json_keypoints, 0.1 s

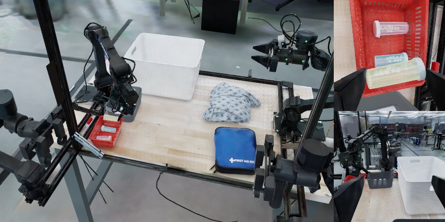R 9 -239 367, 4 100 -4, 100 -4 0, 80. L -224 322 102, -16 29 -94, -2 96 30, 65. Camera -1148 -154 976, 75 18 -64, 24 -97 1
{"right": {"points": [4.7, -358.5, 371.8, -40.9, -236.9, 367.3, 58.7, -240.4, 367.5]}, "left": {"points": [-204.5, 287.4, 215.4, -224.8, 362.6, 114.8, -223.1, 281.5, 89.6]}}

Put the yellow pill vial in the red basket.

{"right": {"points": [4.7, -358.5, 371.7, -41.0, -237.0, 367.1, 58.5, -240.4, 367.4]}, "left": {"points": [-217.3, 293.4, 189.5, -237.1, 349.7, 83.0, -236.3, 307.3, 69.7]}}
